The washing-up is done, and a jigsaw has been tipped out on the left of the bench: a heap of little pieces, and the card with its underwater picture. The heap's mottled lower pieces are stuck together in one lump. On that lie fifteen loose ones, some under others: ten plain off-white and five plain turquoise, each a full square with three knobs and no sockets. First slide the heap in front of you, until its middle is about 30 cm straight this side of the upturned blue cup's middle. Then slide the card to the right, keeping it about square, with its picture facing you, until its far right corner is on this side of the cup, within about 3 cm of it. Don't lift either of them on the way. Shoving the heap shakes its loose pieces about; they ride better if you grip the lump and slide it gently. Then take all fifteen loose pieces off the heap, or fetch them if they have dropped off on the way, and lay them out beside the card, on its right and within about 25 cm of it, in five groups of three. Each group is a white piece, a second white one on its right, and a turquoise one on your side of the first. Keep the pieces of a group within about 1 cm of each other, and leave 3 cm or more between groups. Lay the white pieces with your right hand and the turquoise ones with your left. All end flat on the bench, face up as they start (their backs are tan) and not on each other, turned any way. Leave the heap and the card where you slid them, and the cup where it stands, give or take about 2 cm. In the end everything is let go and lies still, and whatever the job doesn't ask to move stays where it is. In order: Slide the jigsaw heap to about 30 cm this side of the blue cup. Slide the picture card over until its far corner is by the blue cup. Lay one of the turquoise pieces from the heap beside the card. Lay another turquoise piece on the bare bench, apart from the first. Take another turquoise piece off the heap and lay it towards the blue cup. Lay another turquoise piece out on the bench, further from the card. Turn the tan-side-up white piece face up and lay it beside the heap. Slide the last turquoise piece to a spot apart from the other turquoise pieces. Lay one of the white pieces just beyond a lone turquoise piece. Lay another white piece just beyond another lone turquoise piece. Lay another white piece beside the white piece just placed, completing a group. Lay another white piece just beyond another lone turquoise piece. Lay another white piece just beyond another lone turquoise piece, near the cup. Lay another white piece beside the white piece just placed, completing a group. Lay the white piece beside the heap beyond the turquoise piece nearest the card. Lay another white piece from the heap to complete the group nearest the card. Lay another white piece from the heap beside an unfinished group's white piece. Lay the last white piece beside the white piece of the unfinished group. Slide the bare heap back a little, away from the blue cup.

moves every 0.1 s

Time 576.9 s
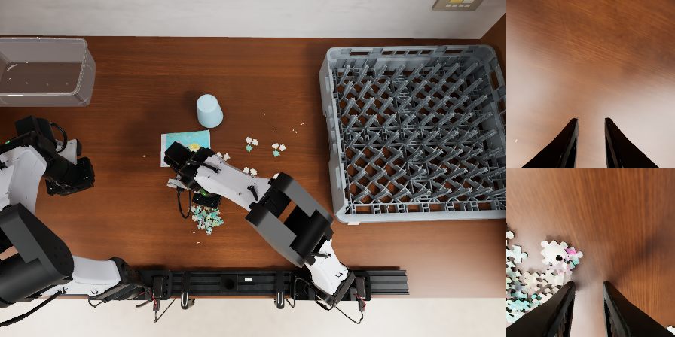C572 R475721300502600502526498596026 L395708302499600499593502536024

R499498483496500501500
R499498485497500501500
R499498486497500501500
R499498488497500501500
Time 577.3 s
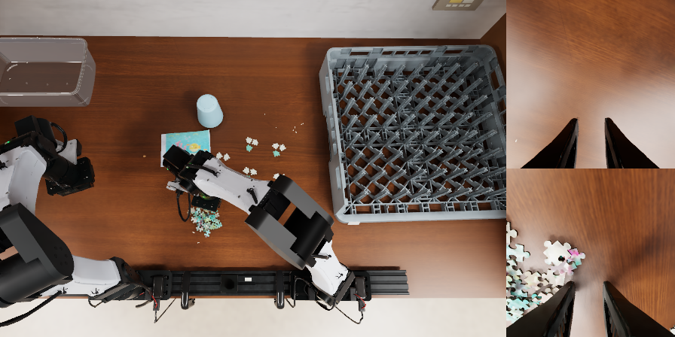C572 R475721298502600502526498596026 L395708302499600499593502536024

R499498490497500502500
R499498490497500502500
R499498490497499501500
R499498490496499501500
